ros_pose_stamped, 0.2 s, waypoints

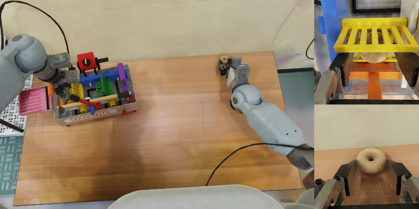R 695 -325 14, 86 -2 -50, -2 -100 0, 43. L 519 341 112, 4 -8 -100, -98 -17 -3, 55. Camera 101 26 965, 38 -2 -92, -6 -100 0
right_pose: {position: {x: 0.6947, y: -0.3247, z: 0.0141}, orientation: {x: 0.867, y: -0.008, z: 0.498, w: 0.005}}
right_gripper: {position: 0.0429}
left_pose: {position: {x: 0.5193, y: 0.3405, z: 0.1118}, orientation: {x: 0.764, y: -0.644, z: 0.043, w: 0.017}}
left_gripper: {position: 0.0547}

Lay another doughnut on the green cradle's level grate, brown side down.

right_pose: {position: {x: 0.6947, y: -0.3247, z: 0.0141}, orientation: {x: 0.868, y: -0.008, z: 0.497, w: 0.005}}
right_gripper: {position: 0.0363}
left_pose: {position: {x: 0.5193, y: 0.3406, z: 0.1118}, orientation: {x: 0.763, y: -0.644, z: 0.043, w: 0.017}}
left_gripper: {position: 0.0560}
